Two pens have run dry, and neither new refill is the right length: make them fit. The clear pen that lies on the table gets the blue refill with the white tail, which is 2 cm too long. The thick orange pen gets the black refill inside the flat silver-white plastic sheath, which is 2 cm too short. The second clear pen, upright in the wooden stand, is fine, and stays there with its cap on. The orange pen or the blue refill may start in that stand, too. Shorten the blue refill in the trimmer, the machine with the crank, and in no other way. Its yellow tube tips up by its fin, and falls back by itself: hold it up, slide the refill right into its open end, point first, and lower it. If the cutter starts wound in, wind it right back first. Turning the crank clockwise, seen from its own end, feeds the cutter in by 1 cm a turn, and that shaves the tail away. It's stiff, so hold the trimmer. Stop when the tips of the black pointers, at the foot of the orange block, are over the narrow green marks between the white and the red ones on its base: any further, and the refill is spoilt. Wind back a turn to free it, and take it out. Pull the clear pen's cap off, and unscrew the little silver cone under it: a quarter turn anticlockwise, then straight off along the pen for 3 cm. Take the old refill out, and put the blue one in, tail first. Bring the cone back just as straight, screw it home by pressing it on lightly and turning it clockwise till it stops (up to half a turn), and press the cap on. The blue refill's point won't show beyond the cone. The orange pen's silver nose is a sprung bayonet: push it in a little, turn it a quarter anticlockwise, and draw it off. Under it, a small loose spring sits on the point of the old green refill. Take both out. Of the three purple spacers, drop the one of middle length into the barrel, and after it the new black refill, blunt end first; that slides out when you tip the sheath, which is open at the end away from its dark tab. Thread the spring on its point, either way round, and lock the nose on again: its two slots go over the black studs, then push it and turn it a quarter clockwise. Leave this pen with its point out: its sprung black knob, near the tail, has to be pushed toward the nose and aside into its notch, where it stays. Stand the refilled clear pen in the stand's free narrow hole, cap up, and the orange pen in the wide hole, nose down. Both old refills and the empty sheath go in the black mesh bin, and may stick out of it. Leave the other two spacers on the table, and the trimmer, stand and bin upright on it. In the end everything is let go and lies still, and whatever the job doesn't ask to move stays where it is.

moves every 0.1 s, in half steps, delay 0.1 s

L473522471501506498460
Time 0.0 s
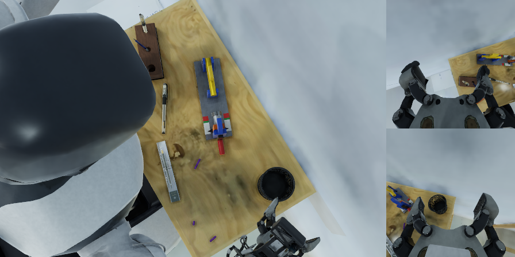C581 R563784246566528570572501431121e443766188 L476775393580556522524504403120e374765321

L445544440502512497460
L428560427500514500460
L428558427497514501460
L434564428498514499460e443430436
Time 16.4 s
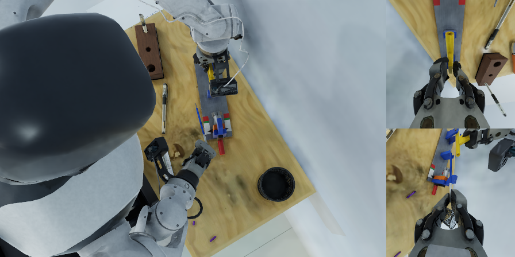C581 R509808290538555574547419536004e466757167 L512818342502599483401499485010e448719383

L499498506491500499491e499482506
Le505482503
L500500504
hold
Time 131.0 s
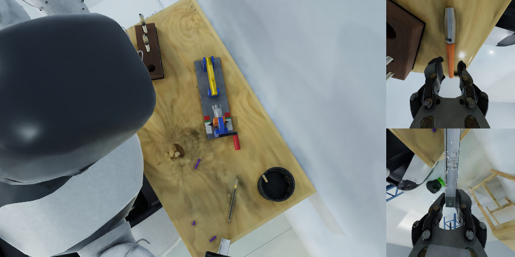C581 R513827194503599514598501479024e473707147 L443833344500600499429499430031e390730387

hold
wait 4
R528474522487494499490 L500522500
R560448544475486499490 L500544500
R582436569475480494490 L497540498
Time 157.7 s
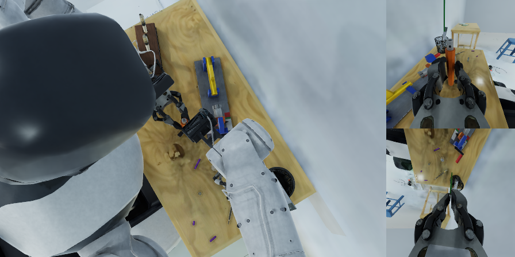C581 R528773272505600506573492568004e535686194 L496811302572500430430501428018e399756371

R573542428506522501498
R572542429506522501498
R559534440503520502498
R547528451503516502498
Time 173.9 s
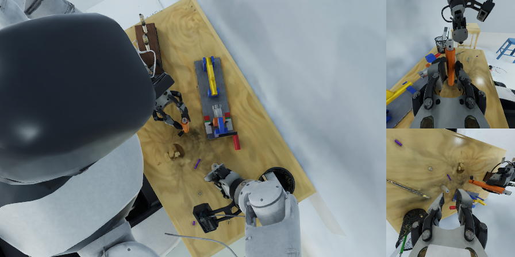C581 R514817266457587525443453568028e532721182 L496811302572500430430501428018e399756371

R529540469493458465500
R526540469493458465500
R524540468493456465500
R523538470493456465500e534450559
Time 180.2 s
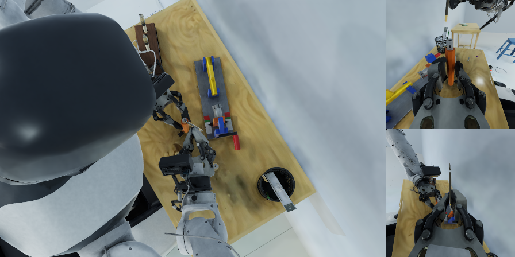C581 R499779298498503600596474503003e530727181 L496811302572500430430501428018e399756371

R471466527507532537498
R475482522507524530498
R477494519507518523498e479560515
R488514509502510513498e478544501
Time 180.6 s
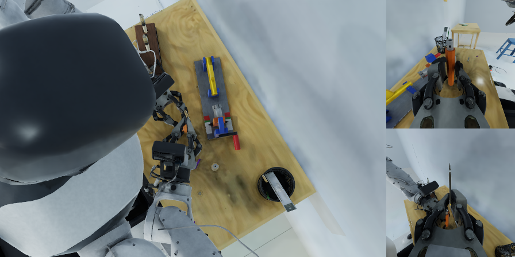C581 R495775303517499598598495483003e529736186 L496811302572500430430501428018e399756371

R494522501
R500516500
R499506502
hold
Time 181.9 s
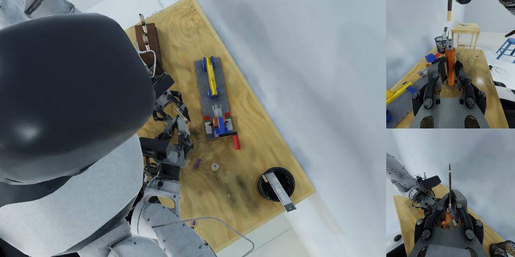C581 R491780304519500598595475482003e528743190 L496811302572500430430501428018e399756371

R500508500e480512476
R500508500e474516470
R502510497
R494506499
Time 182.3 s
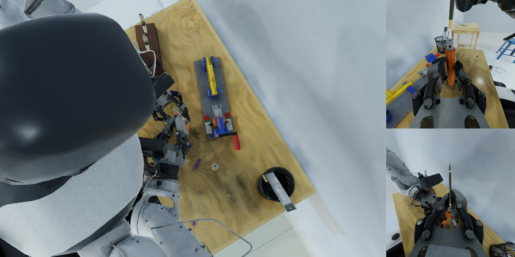C581 R491782304518500598595475482003e525745187 L496811302572500430430501428018e399756371

R501502498502500508498
R508500498504500517498e473506467
R509502496505500519498e469506462
R510500495503502521498
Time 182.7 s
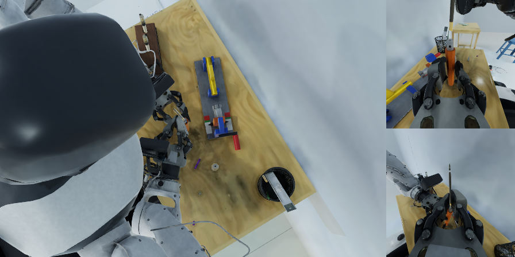C581 R492782304518499598597485482003e522746184 L496811302572500430430501428018e399756371

R512502496503502521498
R511500497505500519498
R506510499501500510498
R503518499
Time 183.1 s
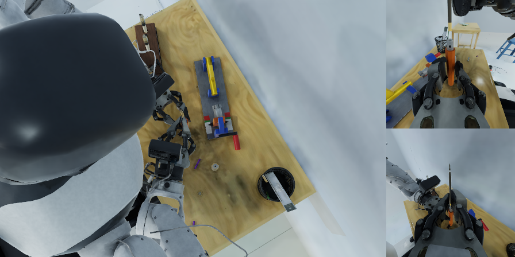C581 R494783303519500598598497481003e520747181 L496811302572500430430501428018e399756371

R502514501e489508495
R500506500e490504494
hold
hold
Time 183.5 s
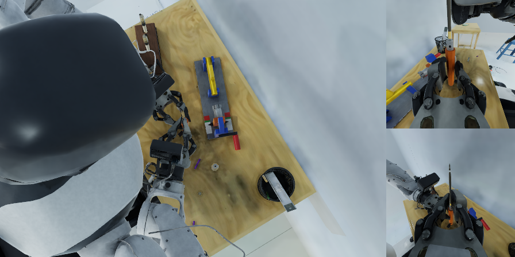C581 R494784304519500598598497481003e519748181 L496811302572500430430501428018e399756371

hold
hold
R500500500500500500524
R500500500500500500524
R500500500500500500517
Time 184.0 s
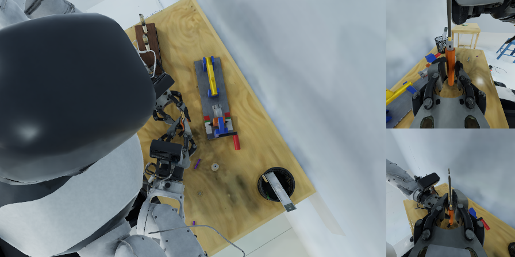C581 R494784303519500598598497481023e519748181 L496811302572500430430501428018e399756371

hold
hold
hold
hold
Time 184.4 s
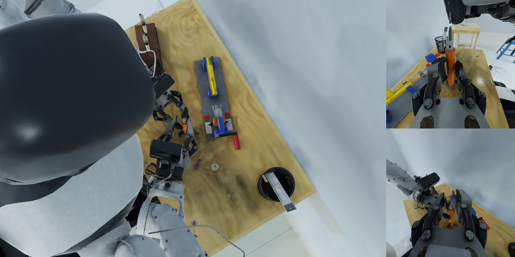C581 R494784303519500598598497481025e518746179 L496811302572500430430501428018e399756371

R497500467
R492500434497500501500
R519542432479498503500
R550576449464498506500
R569586453456500503500
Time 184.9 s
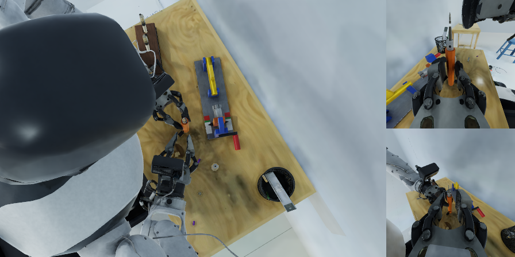C581 R497793291517514598599498483026e518738173 L496811302572500430430501428018e399756371

R566586454453498504500
R552576454449498506500
R539566456447500505500
R517548461447498505500
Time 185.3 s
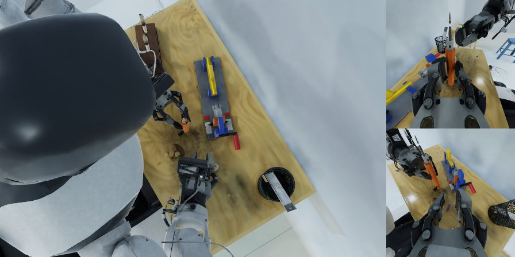C581 R507811281514551585599496486026e518730169 L496811302572500430430501428018e399756371

R504538463448498508500
R498532466448498508500
R498532466449496506500
R496528469451496507500
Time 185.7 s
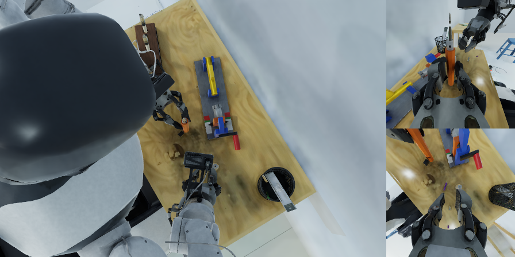C581 R507822271508582556599497490026e521729171 L496811302572500430430501428018e399756371

R494530468448496508500
R495530471449496506500e527540555
R497534470450498504500e526544564
R494530475459498505500
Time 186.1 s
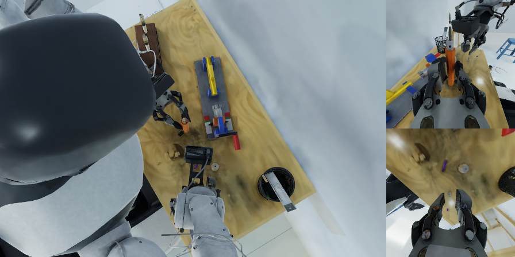C581 R505829261502598519600499492026e526735180 L496811302572500430430501428018e399756371

R495524481466498505500
R500516488477500502500
R500510496487500502500
R499504497494500501500
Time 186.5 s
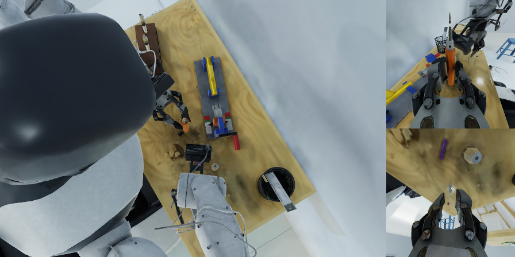C581 R505833258500600501600500493026e529739189 L496811302572500430430501428018e399756371

hold
hold
hold
R500518500
R500536500
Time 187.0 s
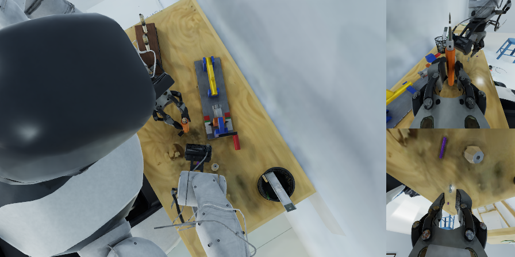C581 R505834258500600501600500493026e530740190 L496811302572500430430501428018e399756371

R497532498
R497520498
R499510502
R500504500
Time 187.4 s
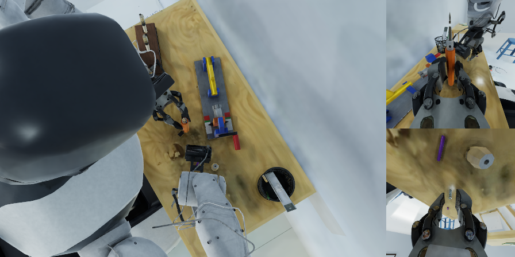C581 R505839258499600501600501493026e529742191 L496811302572500430430501428018e399756371

hold
hold
R500500500500498500495
R500500500500498500495
R500500500500500500492
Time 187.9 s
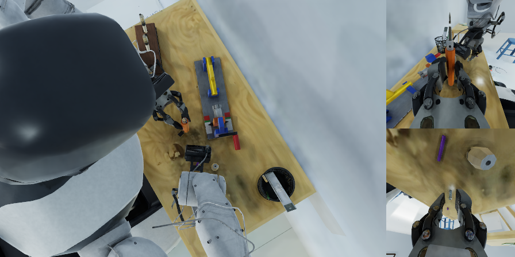C581 R504839258499600501600501494022e529742191 L496811302572500430430501428018e399756371

R500500500500500500492
R500500500500500500492
R500500500500500500493
R500500500500500500495
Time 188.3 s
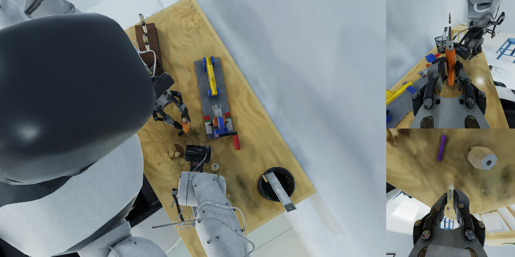C581 R504839258499600501600501494011e529742191 L496811302572500430430501428018e399756371

R500500500500500500495
R500500500500500500495
R500500500500500500495
R500500500500500500495
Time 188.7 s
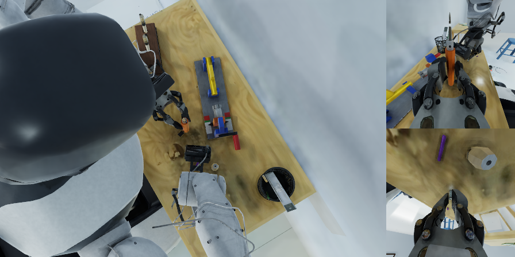C581 R504839258499600501600501494007e530741191 L496811302572500430430501428018e399756371

R500500500500500500495
R502466504500500500506
R504430505
R517406529
R525400544
R533398553
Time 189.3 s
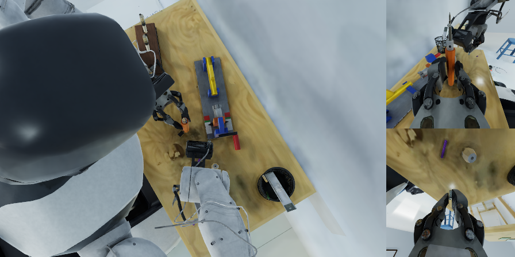C581 R507823261498600499600502494007e532736192 L496811302572500430430501428018e399756371

R530398554502500497500
R524398560e537454554
R514400565e538448564
R502408572
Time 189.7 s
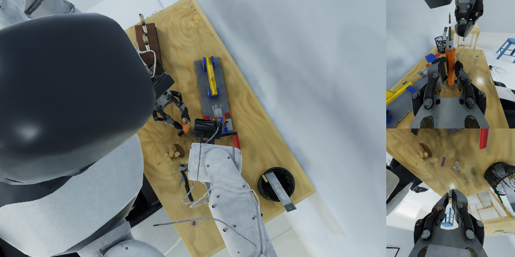C581 R510803272498600499600501494007e538729201 L496811302572500430430501428018e399756371

R488414580
R466428585e528434611
R459440585e516434618
R452450581
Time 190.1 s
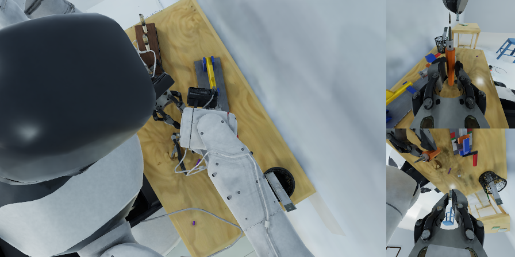C581 R503788288499600500600501493007e543719220 L496811302572500430430501428018e399756371

R448456581
R453476565
R465494549e486470569
R482510524e490470539
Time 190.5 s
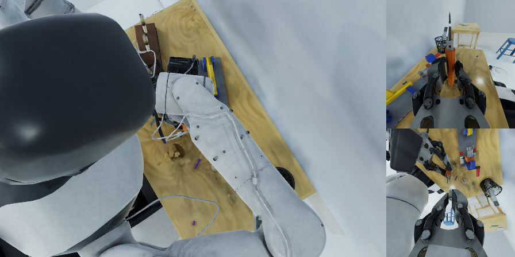C581 R494783301499600500600501494007e542714237 L496811302572500430430501428018e399756371

R502516508
R503512499
R500504500
hold
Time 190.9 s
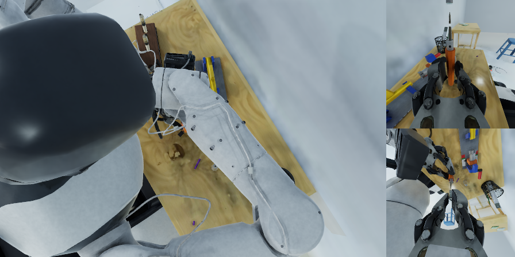C581 R494785302500600500600500494007e541711241 L496811302572500430430501428018e399756371

hold
R500504500499500497500
R498508499
R500512500
R500514500e499474506
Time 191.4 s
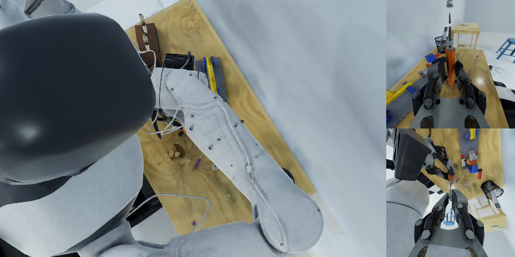C581 R494786302501600500600499494007e541710242 L496811302572500430430501428018e399756371

R500518500e497468508
R507516500
R504508498
hold
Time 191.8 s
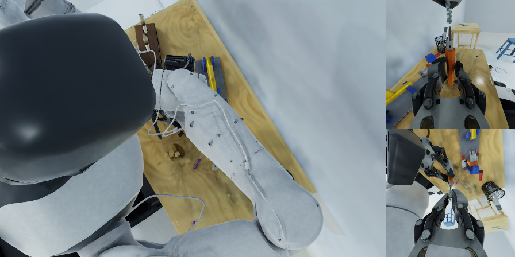C581 R494789302501600500600499494007e540708242 L496811302572500430430501428018e399756371

hold
hold
R500500500500500500528
R500500500500500500528
R500500500500500500518
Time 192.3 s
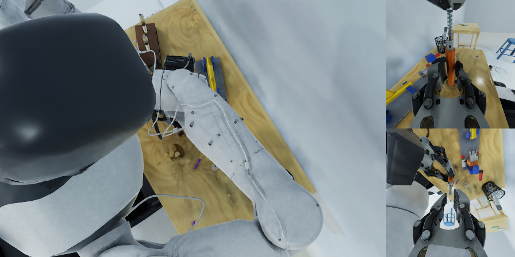C581 R494789302501600500600499494031e540708242 L496811302572500430430501428018e399756371

hold
hold
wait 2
R498468499
R498436499
